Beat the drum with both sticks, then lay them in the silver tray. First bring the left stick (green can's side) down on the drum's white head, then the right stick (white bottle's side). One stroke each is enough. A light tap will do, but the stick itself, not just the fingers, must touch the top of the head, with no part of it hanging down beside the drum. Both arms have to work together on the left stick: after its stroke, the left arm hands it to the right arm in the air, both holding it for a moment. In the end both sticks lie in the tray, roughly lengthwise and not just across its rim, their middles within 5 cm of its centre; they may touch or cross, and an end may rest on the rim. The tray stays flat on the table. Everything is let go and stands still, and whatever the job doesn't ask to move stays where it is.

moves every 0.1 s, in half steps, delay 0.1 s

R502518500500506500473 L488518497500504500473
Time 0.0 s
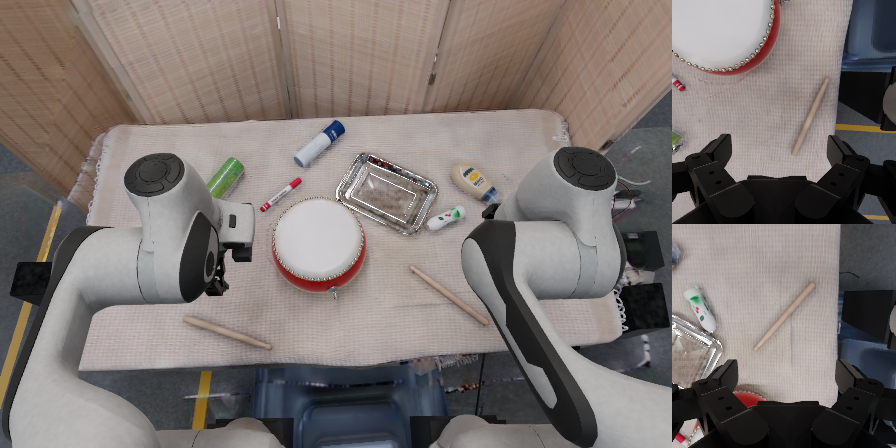C565 R572687320498600502503502400085e576604200 L449688318500600501504501400085e451604199

R502536500500512500473 L479538492500506498473
R504558500500518502476 L467558489500508496477
R504564500500520502485 L463564489500510496487
R504558502500518500494 L464558493500510498500
R504558502500518500500 L466558493500510498500
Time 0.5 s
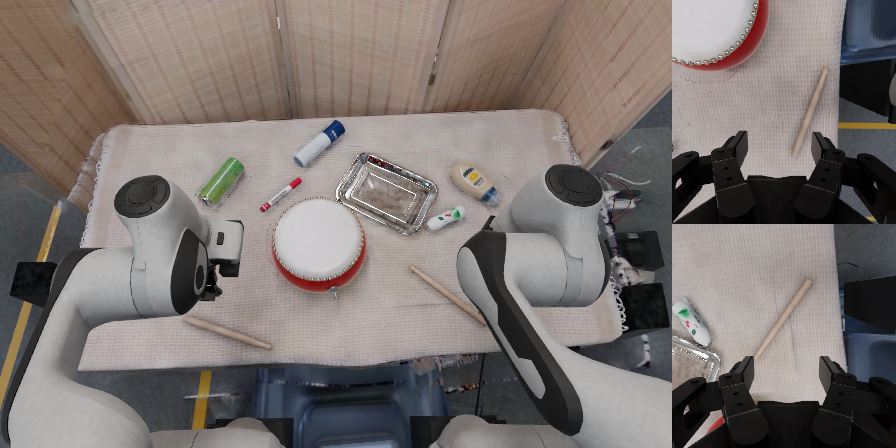C565 R573701319497600502486501401058e575603204 L441702315503600500495501400058e450603201

R502560502502520500500 L465560491498510498500
R506566501502522502500 L463564489498510498500
R502540500500512500500 L476538496500506500500
R502538502500512500500 L478536496502506498500
R502546504500518500500 L472544494500510498500
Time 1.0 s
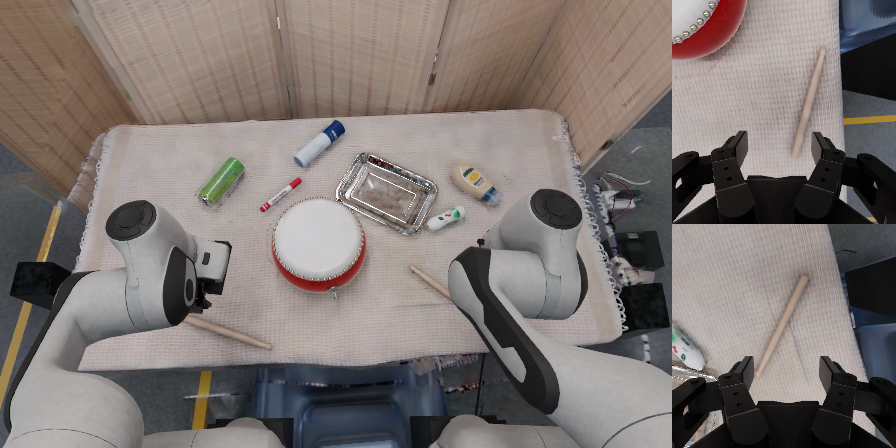C565 R574712319497600502473501404058e574601209 L435712313504600500489500401058e448601206

R506570501500522500500 L459568486498510496500
R502546500500512500500 L474544496
R502536504502512500500 L478536498500506500500
R502544502500518502500 L474542494500510500500
R506570499500520502500 L461568487500510498500
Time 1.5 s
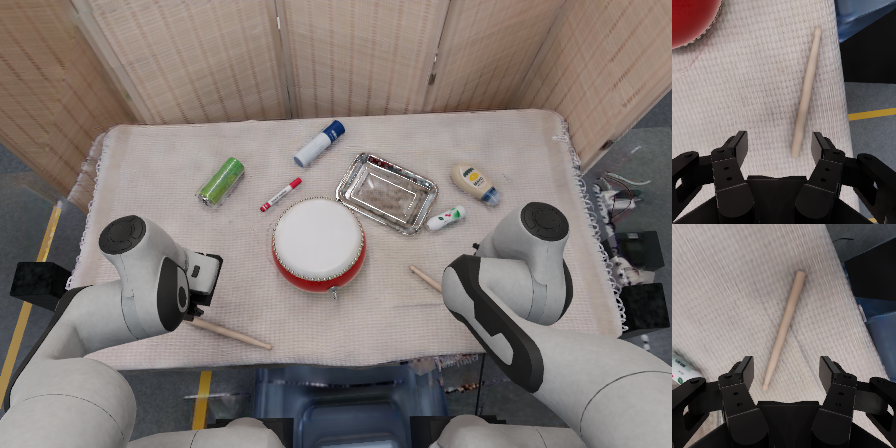C565 R575725319497600502458501409058e573598218 L428725310506600498481499402058e446599214

R504546500500512500500 L474546494
R502536504502512500500 L476536496500506498500
R502542502500518500500 L474540494500508498500
R504560498500518500500 L465556489498508498500
R504548500500512500500 L476546496500506498500
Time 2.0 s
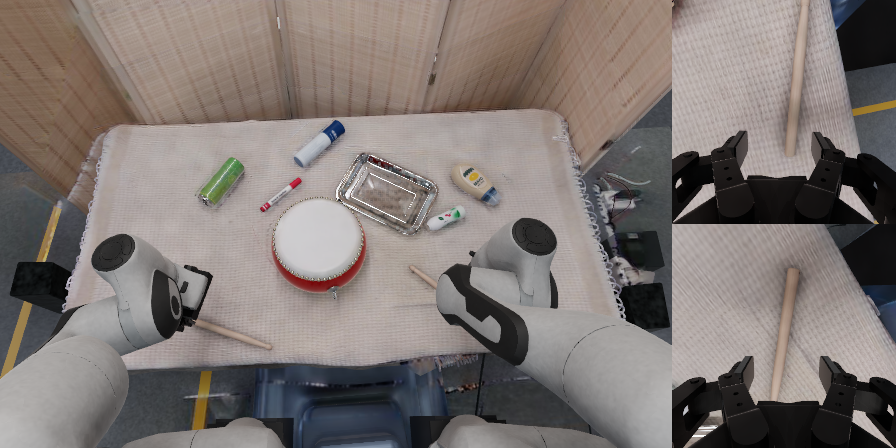C565 R576738318496600502445500416058e573596231 L420738307508600497475499403058e443597226

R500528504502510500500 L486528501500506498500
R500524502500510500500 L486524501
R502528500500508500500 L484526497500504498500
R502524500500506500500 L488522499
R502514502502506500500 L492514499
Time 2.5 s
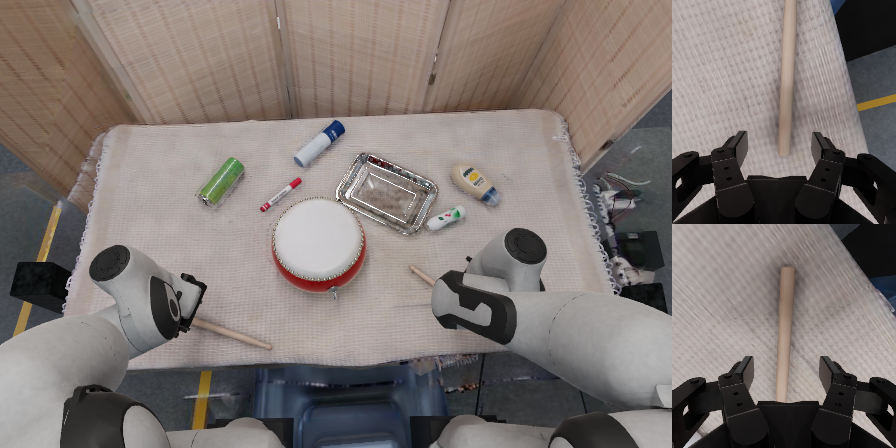C565 R577745319496600503439500421058e574596241 L417745306509600497471500404058e441597236

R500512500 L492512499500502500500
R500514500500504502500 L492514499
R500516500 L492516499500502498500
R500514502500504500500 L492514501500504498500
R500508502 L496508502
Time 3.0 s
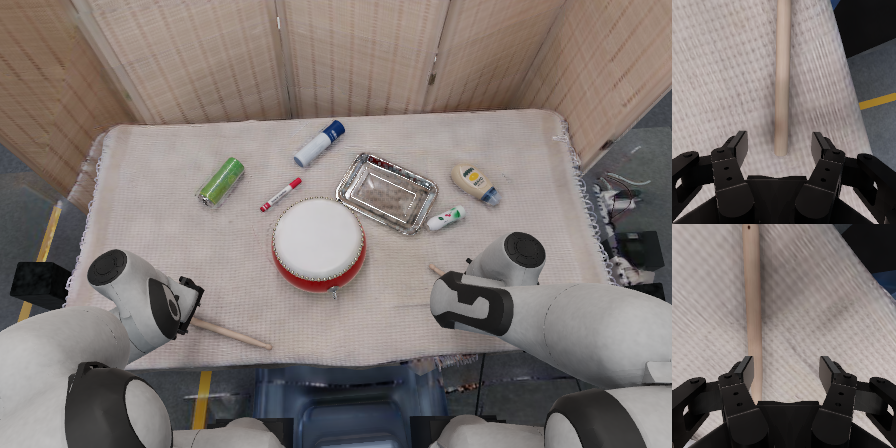C565 R577748318496600503436500423058e574597245 L415748306510599497469500405058e440597240

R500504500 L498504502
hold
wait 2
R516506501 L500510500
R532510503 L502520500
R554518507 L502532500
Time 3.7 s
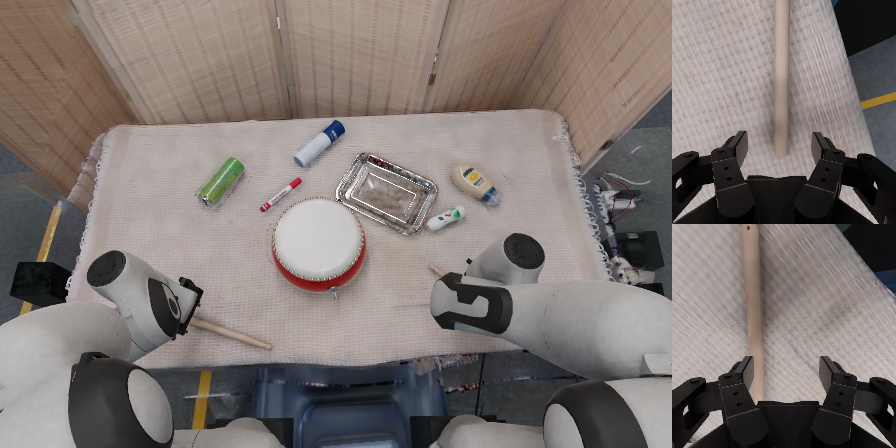C565 R580749318496600503435500424058e575597248 L414750306510599497468500405058e440598244

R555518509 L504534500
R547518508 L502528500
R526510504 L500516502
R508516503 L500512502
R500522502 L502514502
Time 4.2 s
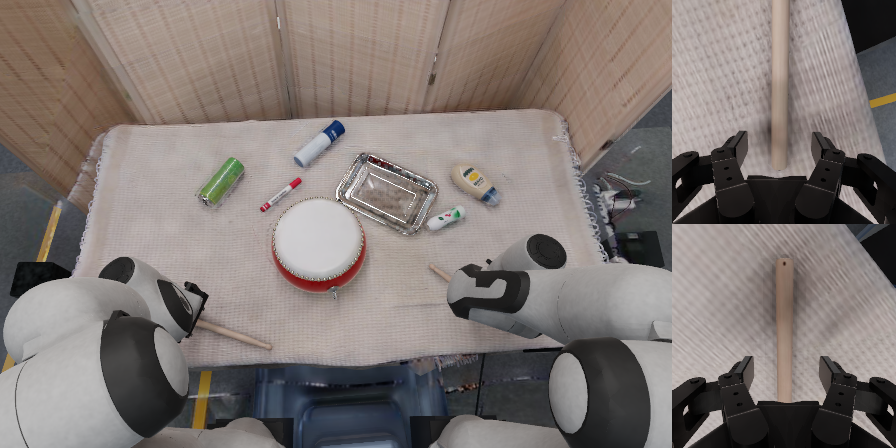C565 R589753320496600503436500424058e578599255 L415756305510599497469500405058e441599254

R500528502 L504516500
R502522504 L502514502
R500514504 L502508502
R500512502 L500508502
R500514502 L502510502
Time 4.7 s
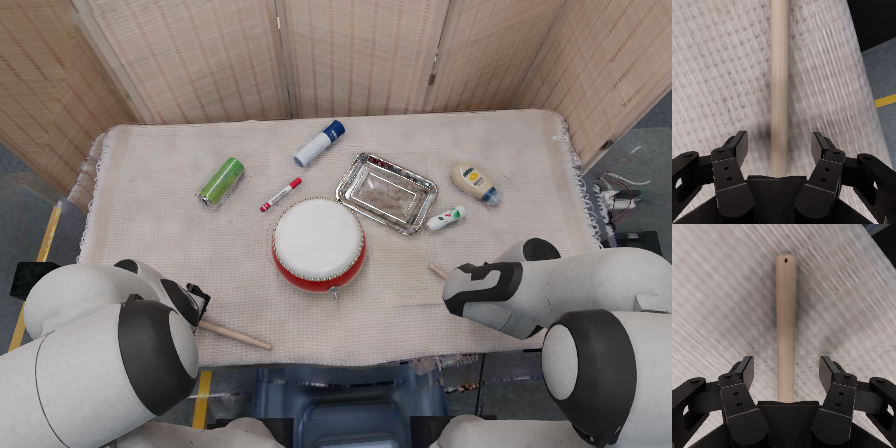C565 R589759320496600503436500423058e579601262 L416759305510599497468500405058e442600259

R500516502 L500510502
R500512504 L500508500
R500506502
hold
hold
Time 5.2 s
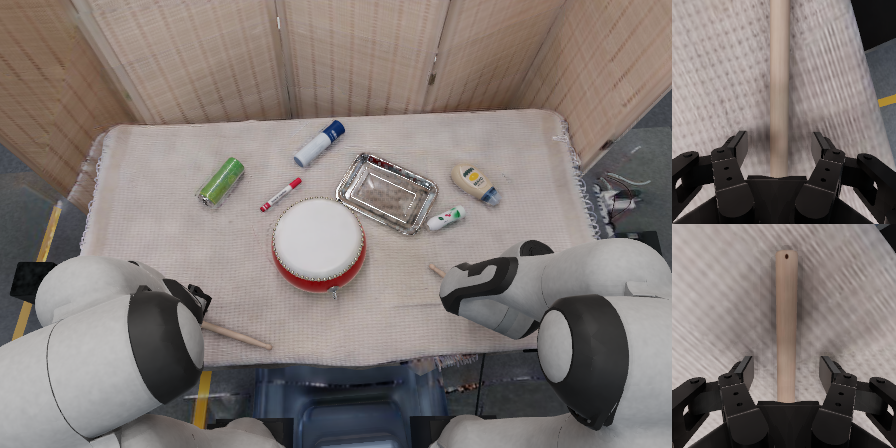C565 R589761320496600503436500423058e579602265 L416760305510599497468500405058e443601261

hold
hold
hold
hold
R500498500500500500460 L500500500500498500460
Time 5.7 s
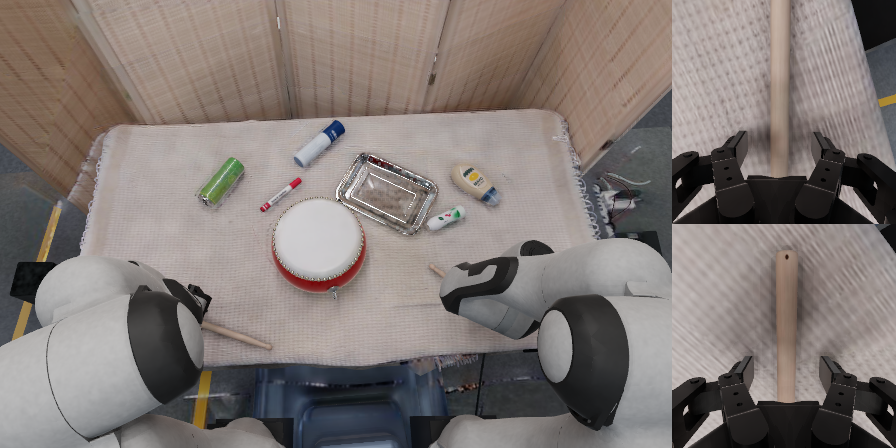C565 R589761320496600503436500423056e579602265 L416760305510599497469500405056e443601261

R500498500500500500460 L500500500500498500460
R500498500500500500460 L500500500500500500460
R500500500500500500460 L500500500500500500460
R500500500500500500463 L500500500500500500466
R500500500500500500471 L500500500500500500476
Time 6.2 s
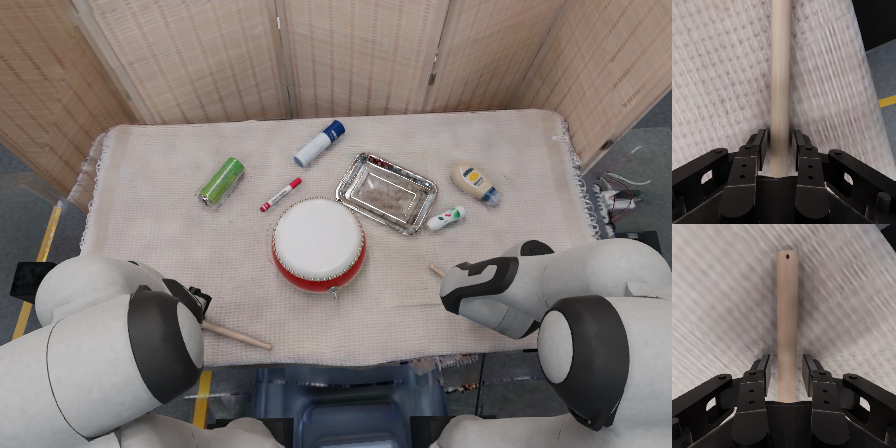C565 R589760320496600503436500423020e579601263 L416760305510599497469500405016e442600258

R498476500500500500480 L500476502500500502484
R496452500500498500484 L500452502500498502484
R484414503498494498484 L505414507500496500484
R474398504496490498484 L507396507
R455396510496488496490 L508390519500496504490
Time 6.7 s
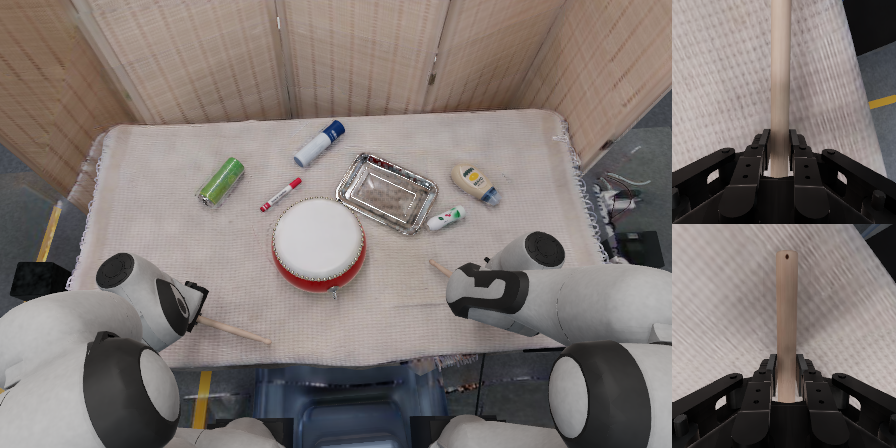C565 R587746321497600503439501421016e577598249 L416746307510600498470501404016e441598242

R442402515496488498490 L513392529500494504490
R424416521496486496490 L524402546497492506490
R417424525496486496490 L525408556498492504490
R426446524496488496490 L523432558499492506490
R436462518496490496490 L523452552500492504490
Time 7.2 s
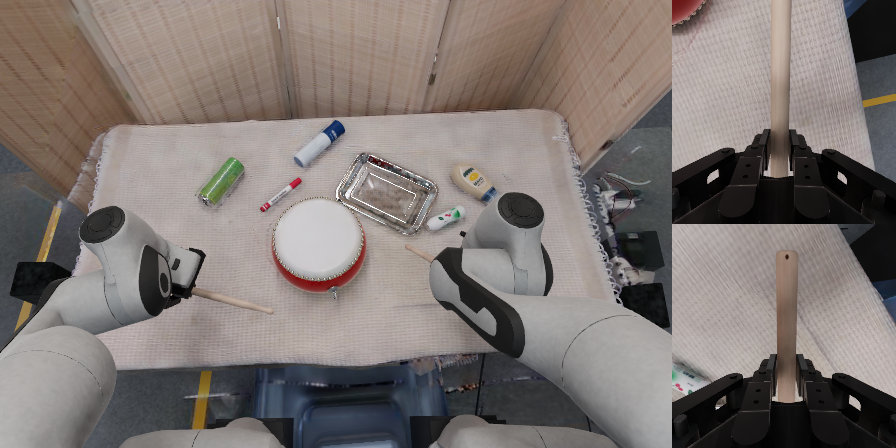C565 R568725327500600501450501413016e573596229 L421721320505600499477500403016e443597223

R444470519496490496490 L522464548500494502490
R461480513498494498490 L515474535
R457482514498494498490 L514478541500494502490
R452484516498492498490 L518482546500492504490
R430476522496490496490 L527476563500494504490
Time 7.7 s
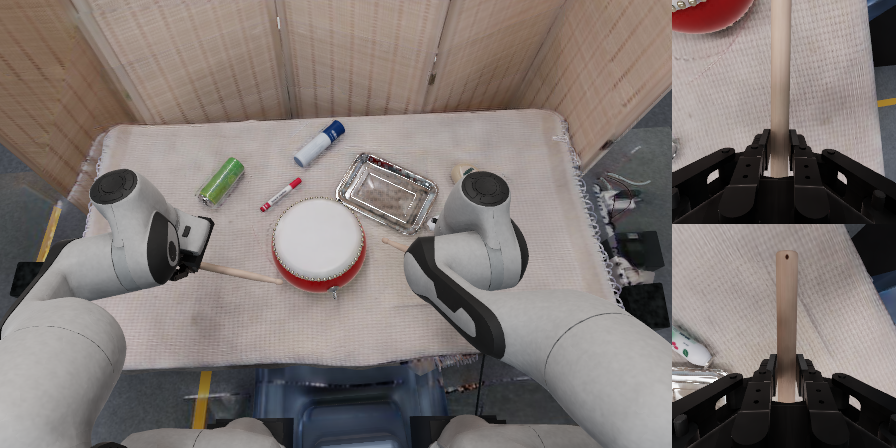C565 R554718331503600500458501409016e572596230 L426714333503600500482500402016e444597229

R452480516498494498490 L520482544
R461486515498494498490 L514488541498494502490
R452488516498492498490 L516490548500492504490
R434484520498492496490 L525488562502494504490
R450488518498496496490 L520492548500494502490
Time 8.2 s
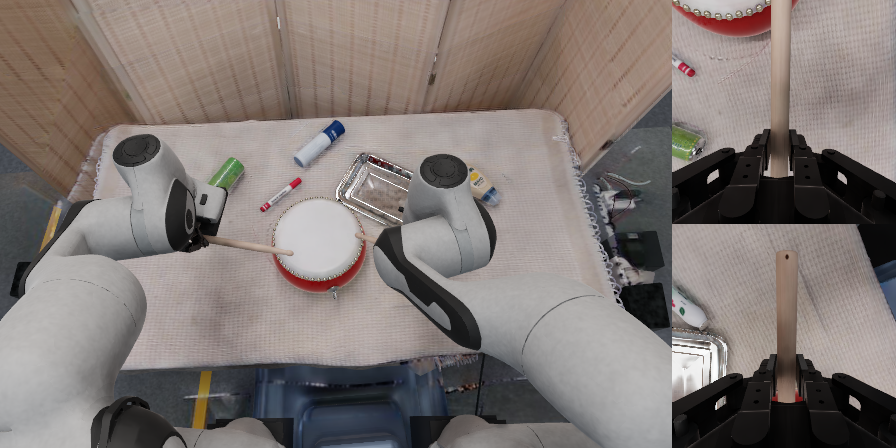C565 R540714335505600499464501407016e570596234 L431711345500600500486500401016e445596237

R473494514498496498490 L509494531
R475496510498496498490 L506494525500496502490
R471494509498496498490 L510496527
R475494508 L510500521
R483496507498498498490 L505498516500498502490
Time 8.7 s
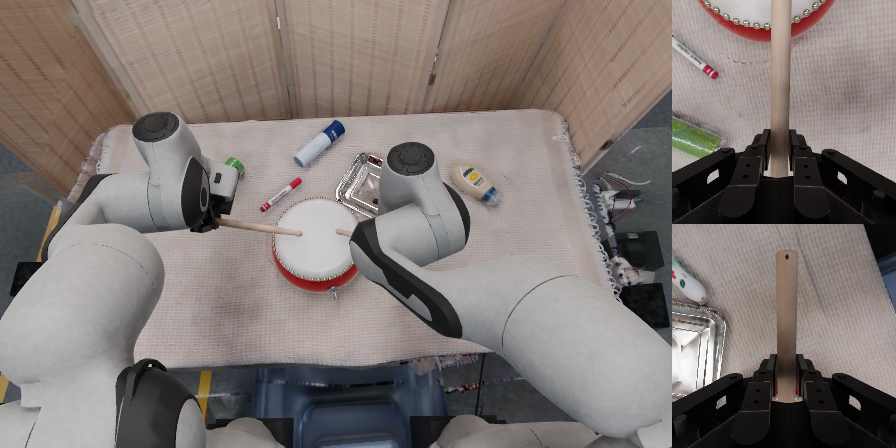C565 R533713337506600498467500405016e569597239 L434711352499600500488500401016e447597245

R488498505 L503496512
R486498505500498498490 L505498512500496502490
R487498507 L503498512
R488498505500498498490 L505498512
R490498505 L503498510
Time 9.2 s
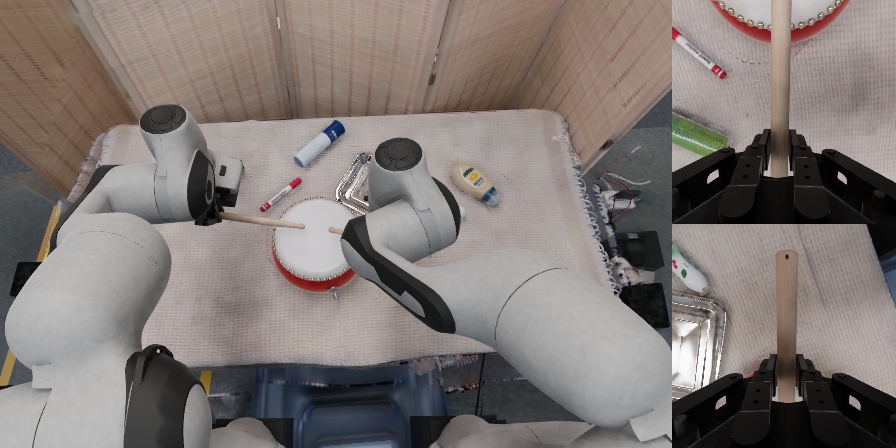C565 R530712339507600498470500405016e568597241 L435710356498600500490500400016e447597248

R496498502 L500498502
hold
hold
hold
hold
hold
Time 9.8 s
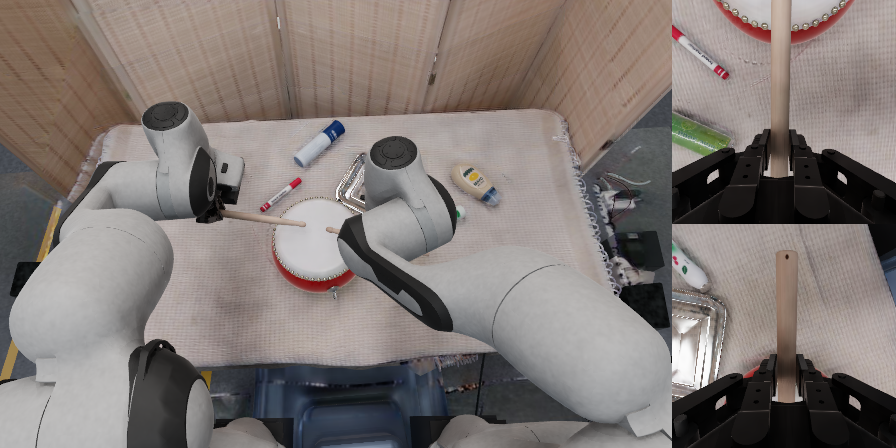C565 R529712339507600498470500405016e568597242 L435710356498600500490500400016e447598249

hold
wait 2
L504514500501500508490
L506528501501500516490
L510538501502500520490
L508538503502500520490
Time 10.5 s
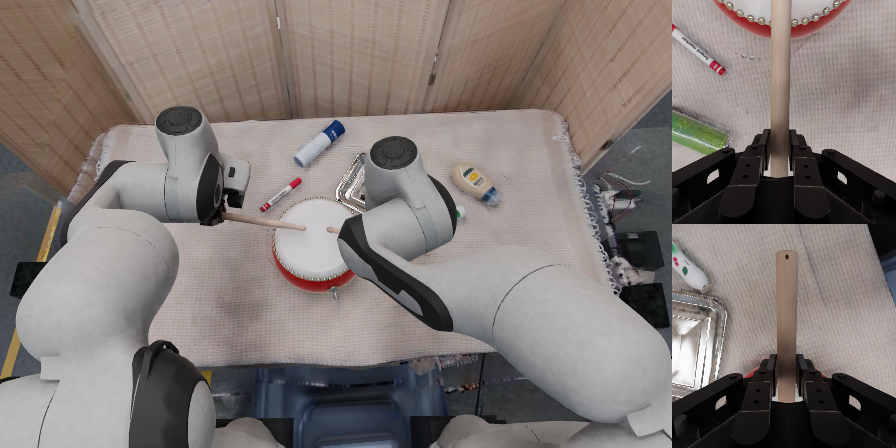C565 R529712339507600498470500405016e568597242 L437715356490599500490499400016e448598249

L502524502503500514490
L502514502501500508490
L500494502501500494490
L496478502499500486490
R498518502497500494490 L492462503498500478490
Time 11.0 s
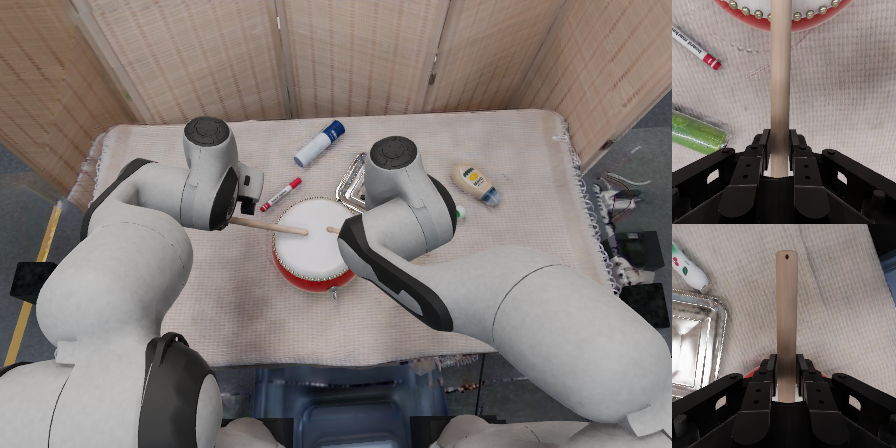C565 R529712339507600498470500405016e568597244 L437716356487599501491500400016e448598251

R494536501495500486490 L490454501496500476490
R490546505494500481490 L498474502497500484490
R490540505496500482490 L502494502
R498522504497500488490 L504506500
R498514502499500492490 L502504502
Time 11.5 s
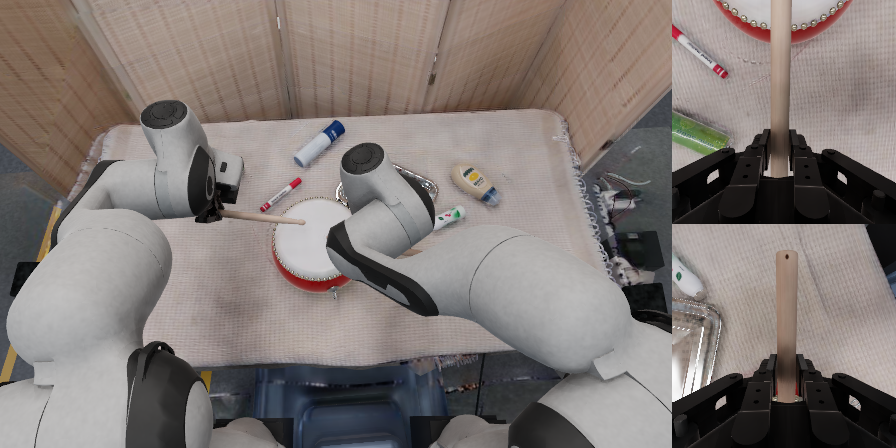C565 R528721339521598493470500405016e566598251 L436710356498600500491499400016e447597248

R498492500502500504490
R500478500503500512490
R502472498503500514490
R507478495503500510490
R498488496503498508490
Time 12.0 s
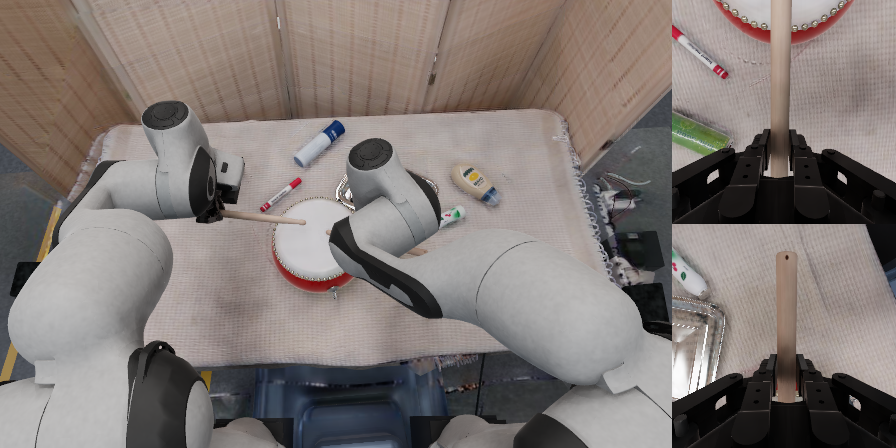C565 R529716339515599495469500405016e567598248 L435710356498600500491500400016e447597248

R500486498503498508490
R502484498501500508490
R502486498501500508490
R502488498501500508490
R502488498501500506490
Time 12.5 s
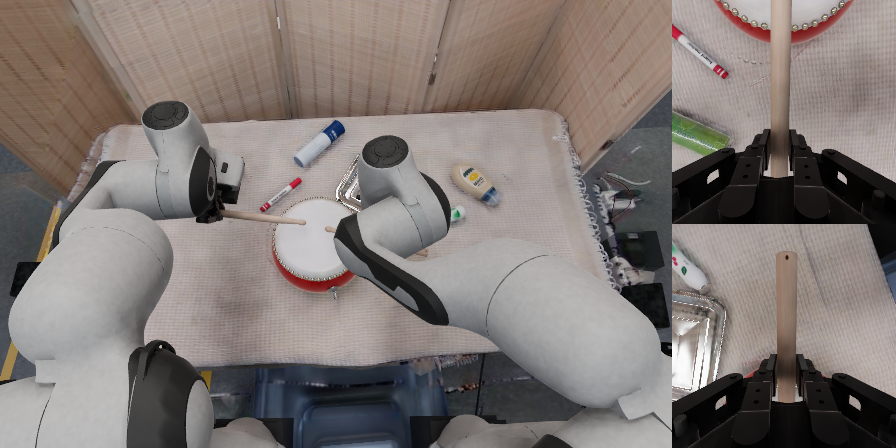C565 R529713339509600497470500405016e567597244 L435710356498600500491500400016e447598248

R500494498
hold
hold
hold
hold
R502500520502502502490
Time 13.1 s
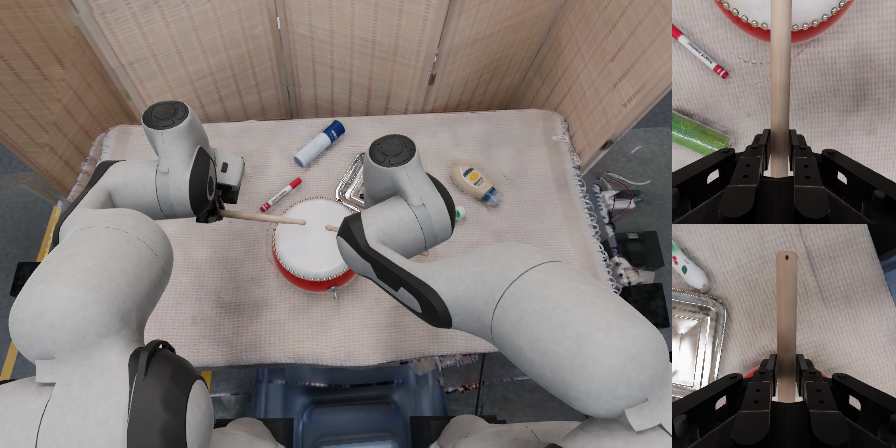C565 R529712339507600497470499405016e568597244 L435710356498600500491500400016e447598248

R504502541
R508506565502506504490
R510508573502506504490
R510506565502506504490
R509510561502506502490 L508500503
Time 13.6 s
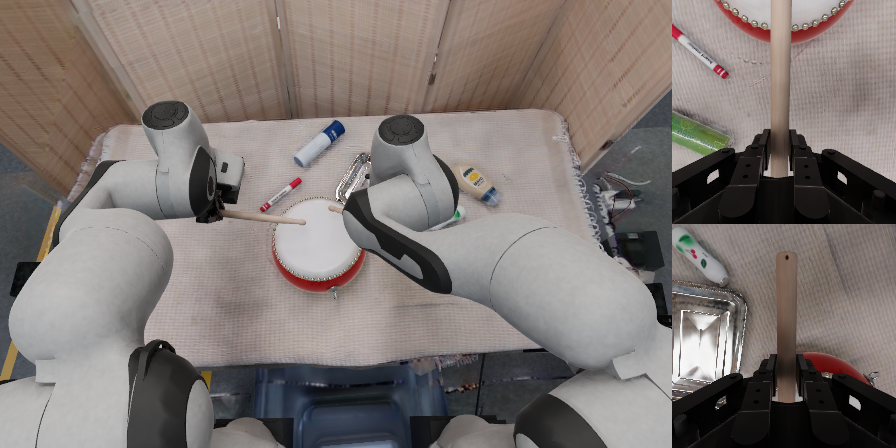C565 R531713353504600499465500406016e568599254 L435710356498600500491500400016e447598249

R508514563502506502490 L516502503500502498490
R510518571502506502490 L522502504
R510524569502506504490 L530504507500504498490
R508528565502506504490 L535504509500506498490
R507532561502506504490 L541504512500506496490
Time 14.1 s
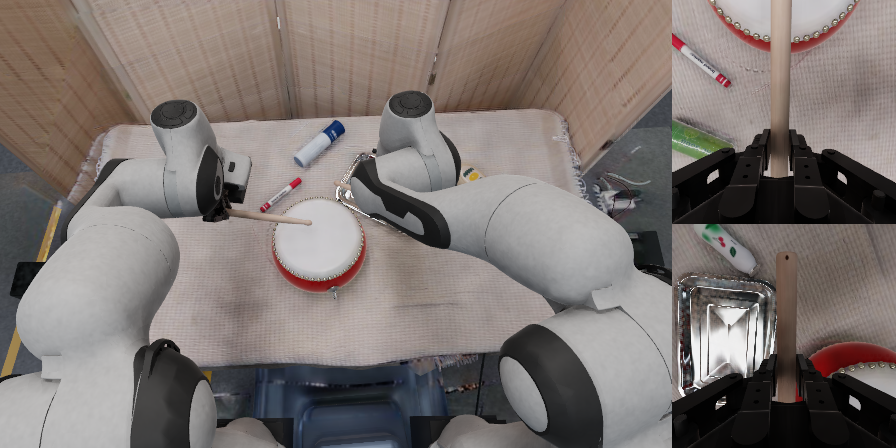C565 R533719369500600500460500408016e568604268 L441711358499600500487500401016e448598250

R507540559502506502490 L543504512498504496490
R507544557504506502490 L545504512498506496490
R506548551502506502490 L549504510498506496490
R506552545502506504490 L549504510500506496490
R504558541502506502490 L545504510500506496490
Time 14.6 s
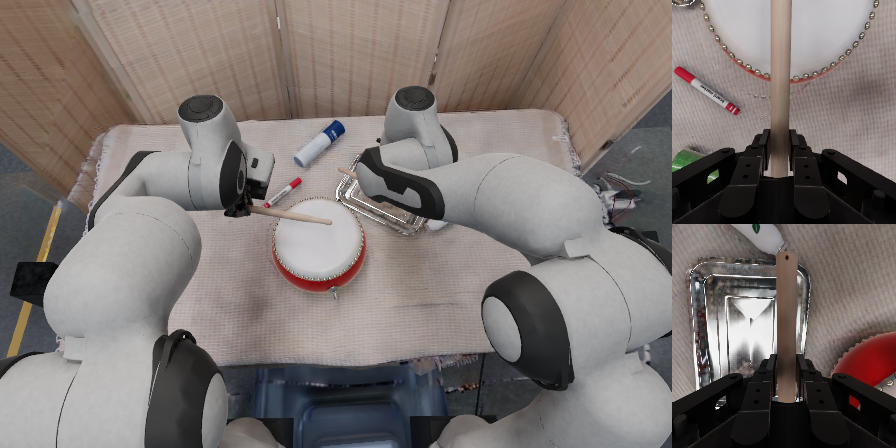C565 R535731383497600501455500411016e568611282 L453712360502600499482499402016e450599253

R503560534502504502490 L547504512500506496490
R502564526502504502490 L549506514498506496490
R502560522 L545504512498506496490
R503556516502504500490 L541504510
R501540512 L530502507500502498490
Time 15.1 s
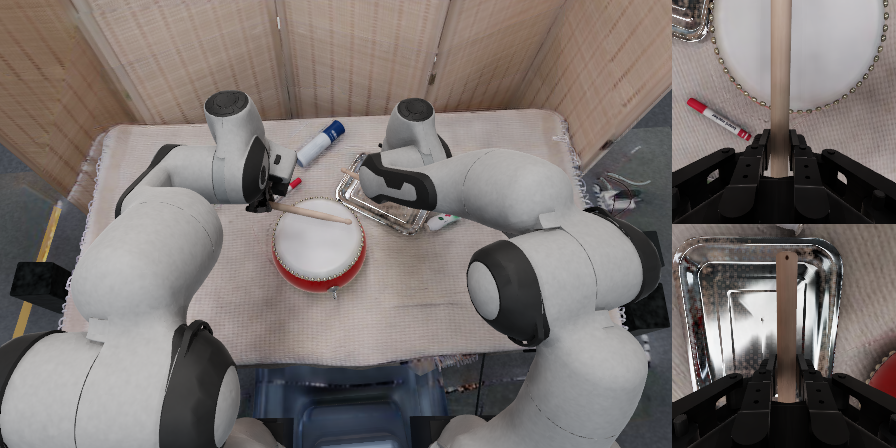C565 R536747388495600502452499412016e568619292 L464713363505600498477499403016e452599257

R499528510 L522502504500502498490
R500524504 L518500504
R500526504502502502490 L518502504500502498490
R500524504 L516500505
R502516504 L514502503
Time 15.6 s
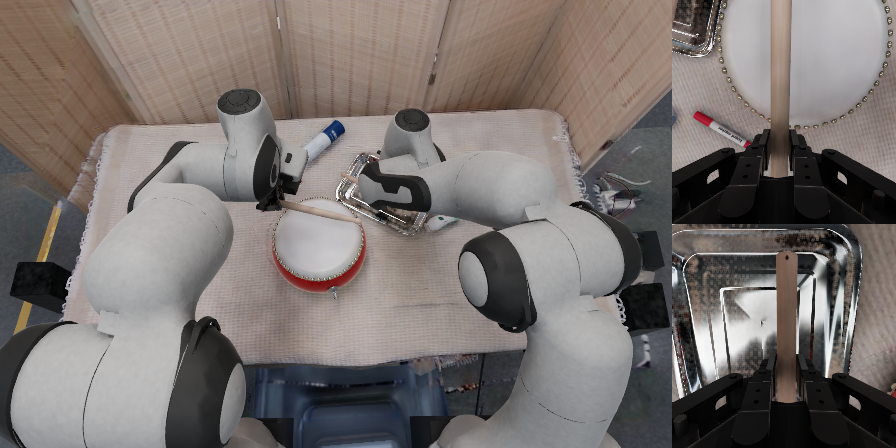C565 R536754390494600503451500413016e568624296 L469714364506600498475500403016e453600258

R502512502 L510500503500502498490
R500512502 L512500501
R500514502 L512500503
R500514504 L510502503
R500508504 L508502503
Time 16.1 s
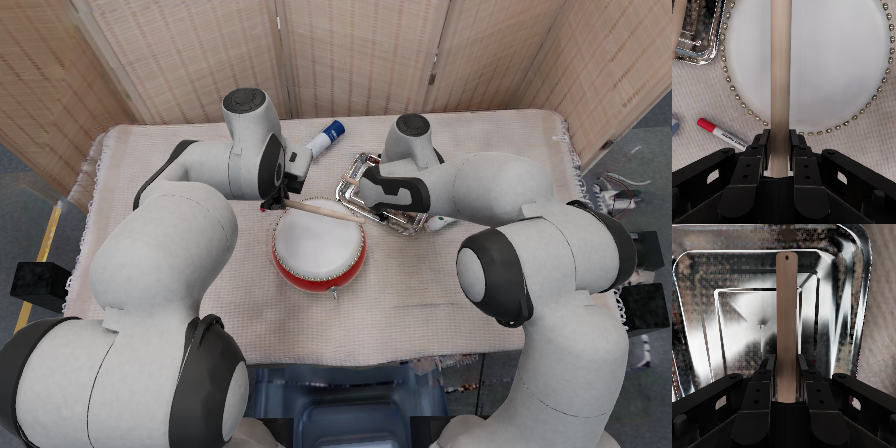C565 R536758390494600503451499413016e568625298 L471714365506600498474500404016e454600259

R500502504
hold
hold
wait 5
R500500500500500500534
R500500500500500500534
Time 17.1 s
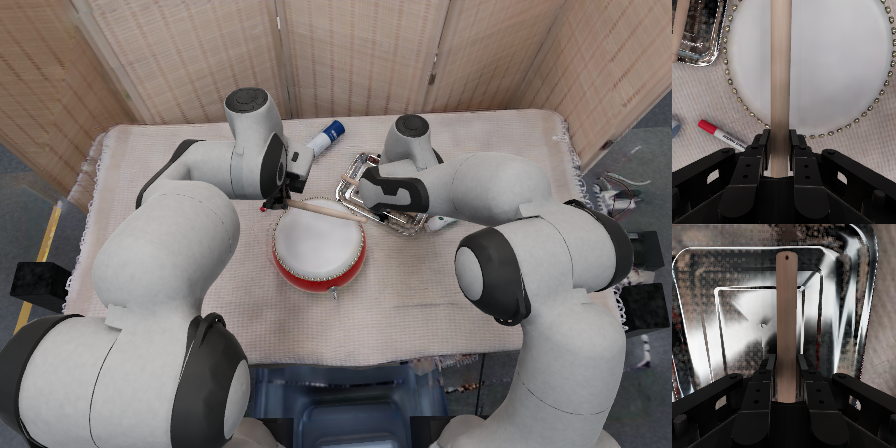C565 R536758390494600503451500413017e568625297 L472714365507600498474500403016e454600259

R500478498500500500533
R500456498500500502525
R497424494500498502517
R493408489500496504509
R485400483501494506500
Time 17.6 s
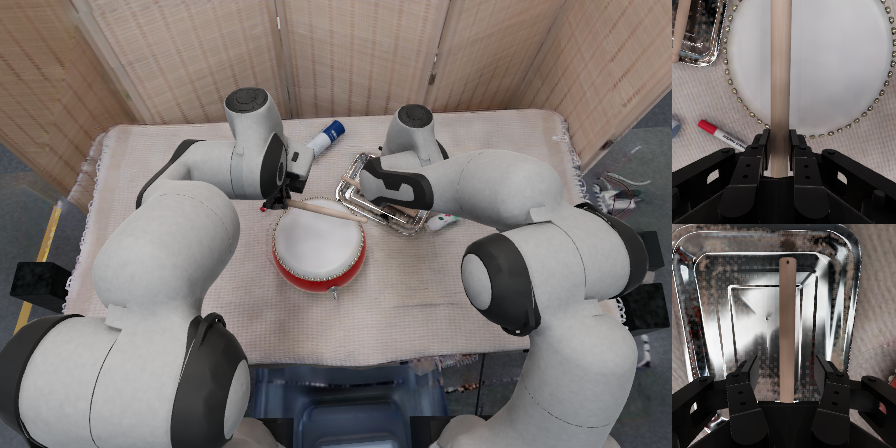C565 R535742390493600504452500412050e568618290 L472714365507600498474500403016e454600259

R480400478501494508500
R473406469501492508500
R467410463501492510500
R456416454503490512500
R450422447503490512500
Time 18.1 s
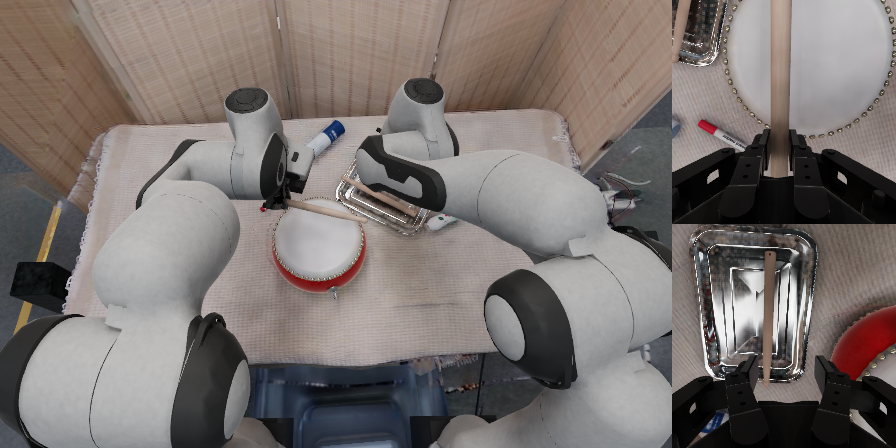C565 R528719383485599506458500409050e569608277 L472714365507600498474500403016e454600259

R450444447503490510500
R452460452503492508500
R458472456503492508500
R454476456503492510500
R450480451503492510500
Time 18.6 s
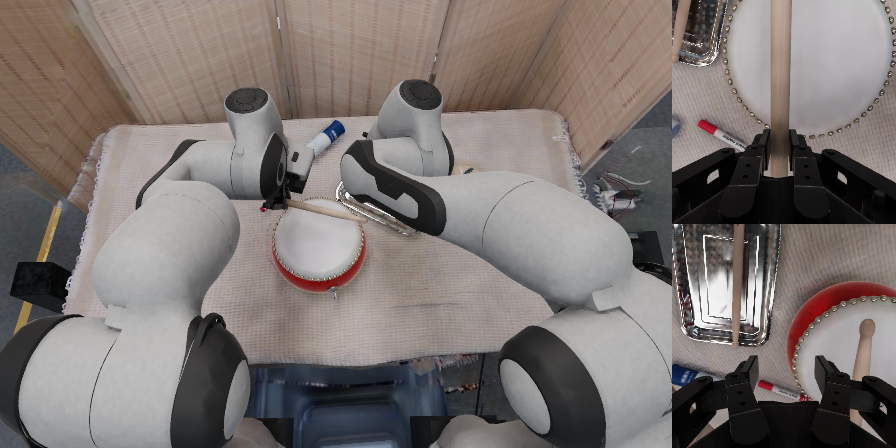C565 R515708371477597508465499406050e568602264 L472714365507600498474500403016e454600259

R452484452503492510500
R448496451503492508500
R450502455503492508500
R455508462503494508500
R470506475501496506500
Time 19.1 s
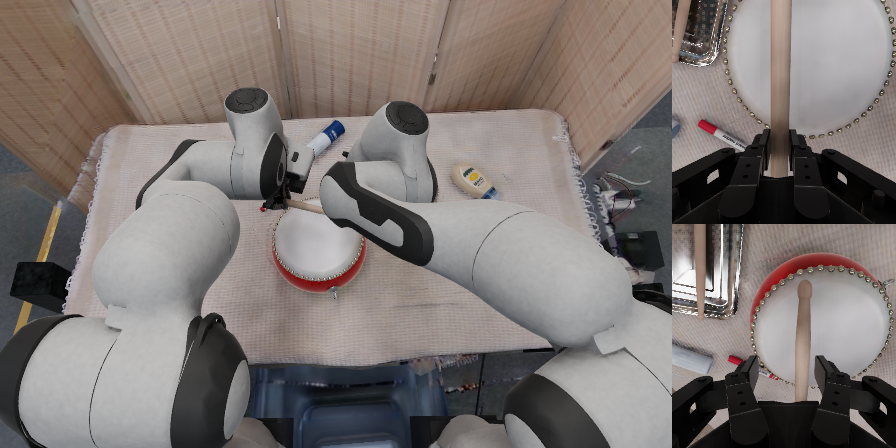C565 R502707360469595509472500404050e566600257 L472714365507600498474500403016e454600259

R485516491
R488524499
R488530501
R488522501
R490514501502498500500
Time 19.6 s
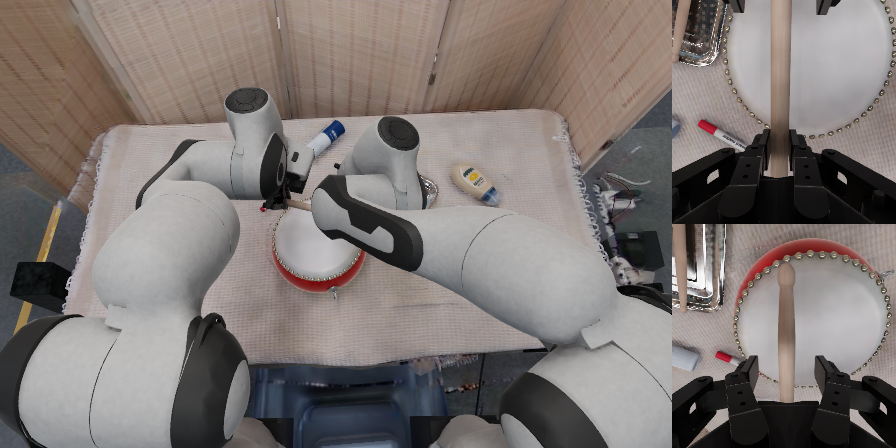C565 R499711358468594508473499404050e565600259 L472714365507600498474500403016e454600259

R492514499
R494516499
R494516499
R492514501
R494510501
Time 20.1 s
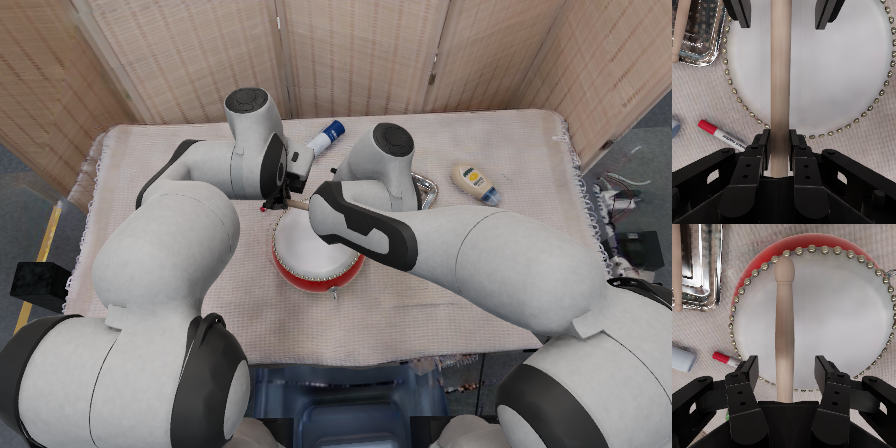C565 R497714358468594509473500404050e565601260 L472714365507600498474500403016e454600259

R498504502
hold
hold
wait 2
R500500498500500502460
R498500498500500502460
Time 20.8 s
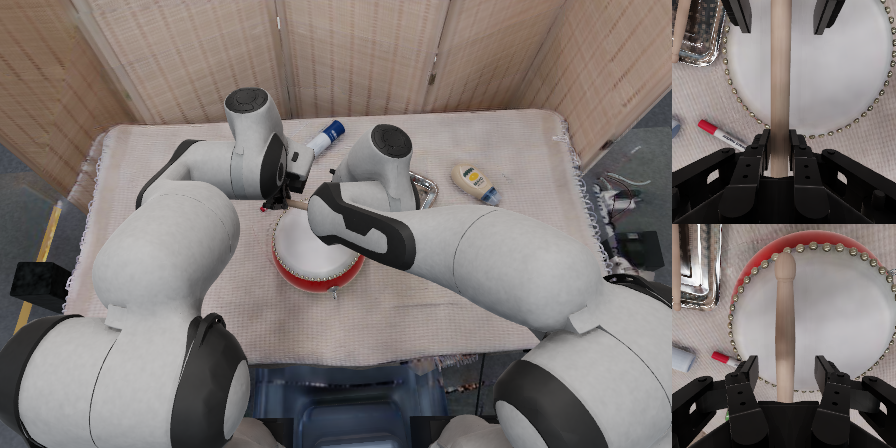C565 R497715359468594509473500404047e564601261 L472714365507600498474500403016e454600259

R498500498500500500460
R500500500500500500461
R500500500500500500470
R500498500500500500479
R498500498500500500484
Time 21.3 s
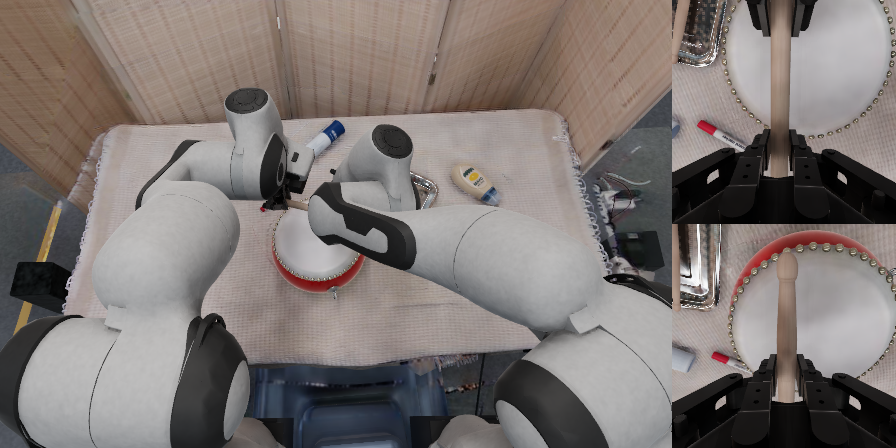C565 R497715359468594509473500404016e564601261 L472714365507600498474500404016e454600259

R498500498500500500484
R498500498500500500484
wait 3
L500498502500500500540
L500498500500500500540
L498476500500500500540
L494458497498502500540
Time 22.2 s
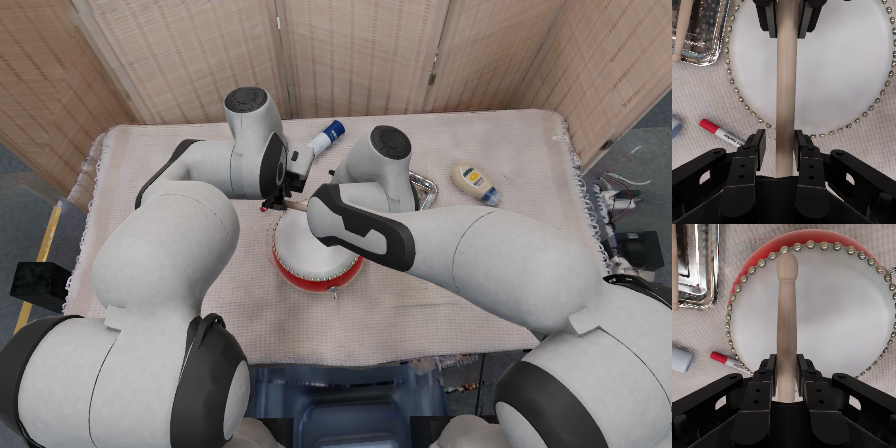C565 R497715358468594509473500404016e565601261 L472713366507600499474501403036e454600258

R517500514 L477440488498502500540
R528504523500502500490 L460440480498502500540
R532506525 L454452476498502500531
R539512532498504500490 L452468474498502500521
R547512538498506500490 L450482471498502502512
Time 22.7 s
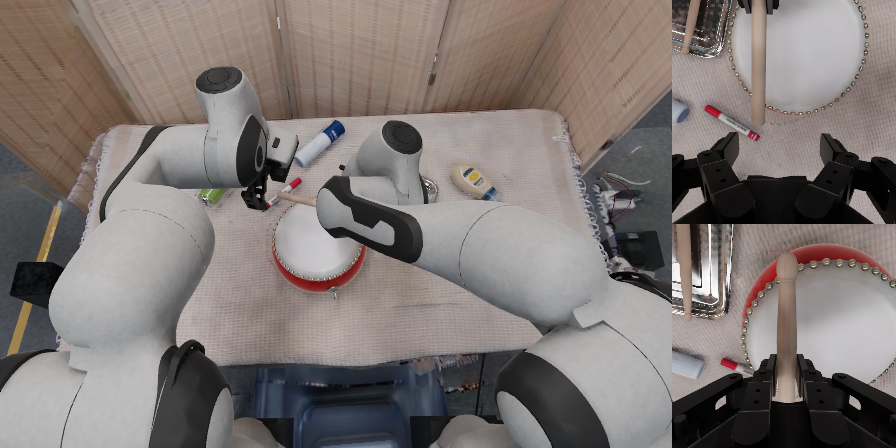C565 R505716364468594510470500405016e566602264 L462699362507600498474500403083e451598250

R558514545498506498490 L443490469
R556516543500504498490 L466492479
R553518541500504498490 L491496489
R555520541500506498490 L506504497
R536514529 L502504496
